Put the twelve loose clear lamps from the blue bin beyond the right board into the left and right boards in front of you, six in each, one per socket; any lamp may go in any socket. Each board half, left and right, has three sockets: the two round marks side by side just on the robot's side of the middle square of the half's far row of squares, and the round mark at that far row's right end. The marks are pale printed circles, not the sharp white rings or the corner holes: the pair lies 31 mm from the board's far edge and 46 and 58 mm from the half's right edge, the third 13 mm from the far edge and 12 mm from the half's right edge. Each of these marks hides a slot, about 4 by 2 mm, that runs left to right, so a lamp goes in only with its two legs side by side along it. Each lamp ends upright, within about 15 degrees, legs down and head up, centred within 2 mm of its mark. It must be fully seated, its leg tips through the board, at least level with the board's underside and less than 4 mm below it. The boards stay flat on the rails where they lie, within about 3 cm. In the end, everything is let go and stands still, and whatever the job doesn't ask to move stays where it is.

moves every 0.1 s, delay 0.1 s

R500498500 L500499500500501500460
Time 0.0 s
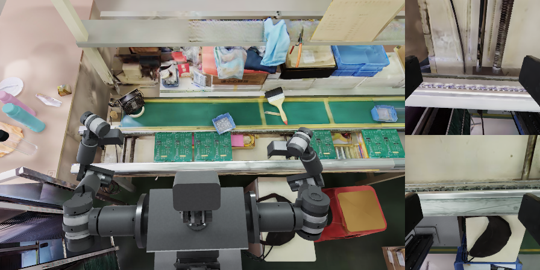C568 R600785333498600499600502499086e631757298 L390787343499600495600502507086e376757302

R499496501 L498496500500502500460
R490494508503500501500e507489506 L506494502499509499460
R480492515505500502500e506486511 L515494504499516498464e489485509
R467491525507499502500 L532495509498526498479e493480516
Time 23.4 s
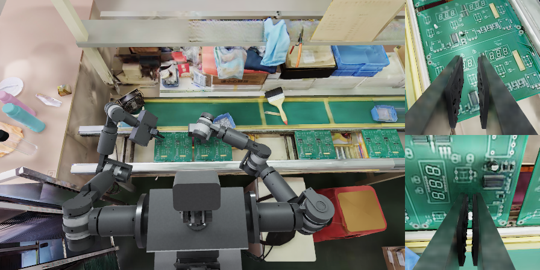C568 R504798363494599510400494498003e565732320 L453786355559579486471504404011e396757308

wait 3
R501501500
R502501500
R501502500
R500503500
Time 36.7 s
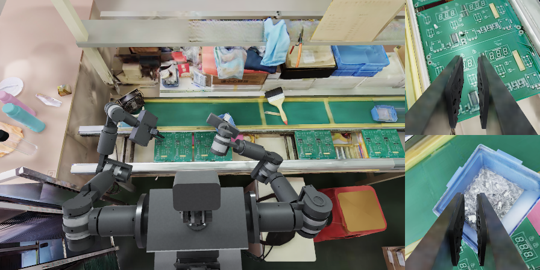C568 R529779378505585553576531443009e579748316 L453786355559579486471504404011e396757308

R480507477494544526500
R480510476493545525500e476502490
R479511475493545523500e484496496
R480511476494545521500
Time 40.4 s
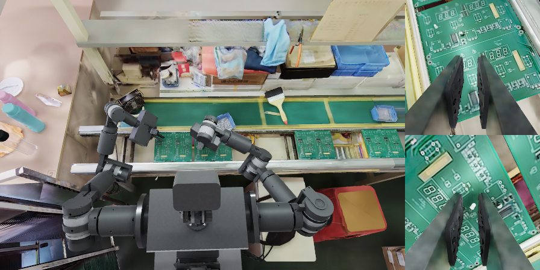C568 R506796350488599494428495570012e568739318 L453786355559579486471504404011e396757308

R501504503489525505500
R501505502494513502500e507496505
R500505501499503500500e507495505
R500503500
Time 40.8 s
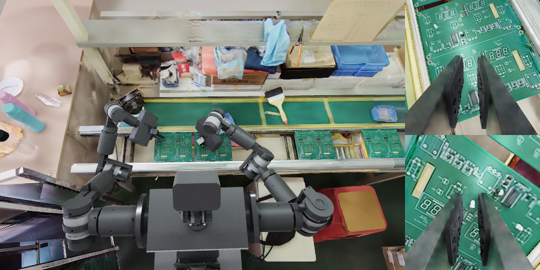C568 R506798351483598488445500584012e570739319 L453786355559579486471504404011e396757308

hold
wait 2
R500498500 L500498500
R501497500 L500497500
R501491500500501501500 L510498499500496500500
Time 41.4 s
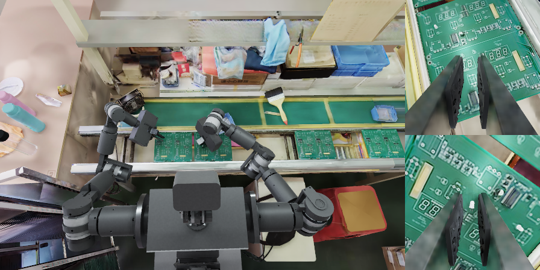C568 R506798351482598489446500584012e572739320 L453786355559579486471504404011e397758307

R501486501501503502500 L519499498500491500500
R507481510504511507500 L535504496500486498500
R513478519506518512500e540516501 L548509495500482498500
R522481529506522515488e548521496 L554511494500481497500e520522474
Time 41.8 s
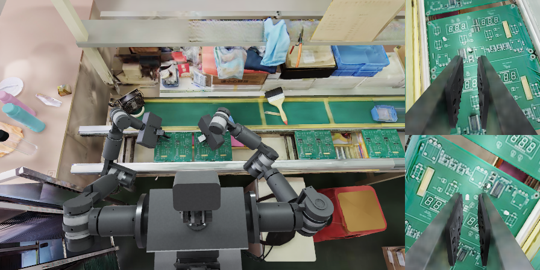C568 R508790355471596497460491591012e580743320 L466787354562579498491504400011e403763302

R527483536506524518488 L555511494500480496500e515520474
R529484538504524520500 L555512494500480495500
R529484538503523521500 L555511494500481494500
R527486537501523523508 L553511494499482492500e516514473
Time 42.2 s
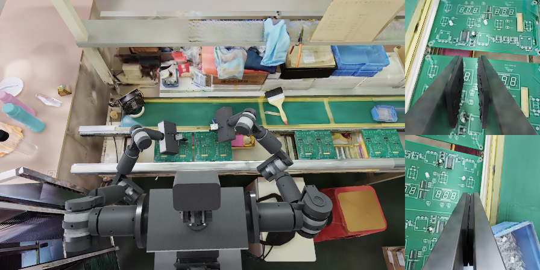C568 R519782371447583516498479598000e597753314 L489792353565574517521504402011e412771290

R526488535500522524508 L552511494499482492500e510511476
R516506525499520525507 L531509496500490496500
R506523516498518526500e499540450 L512504498500497498500
R500526506497513520500e491532457 L505502500500498499500e488500506
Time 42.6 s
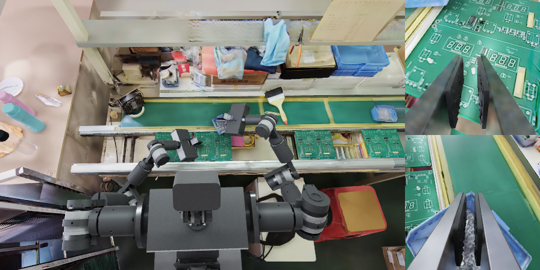C568 R525783382427560534533487593006e605764302 L504794352567569527537501407011e417775283

R496521501498509514500 L505502499500498499500e483499509
R497513500499504507500 L504503500500498499500
R499508499 L505503500
R500502500 L505502499500498499500e494500503
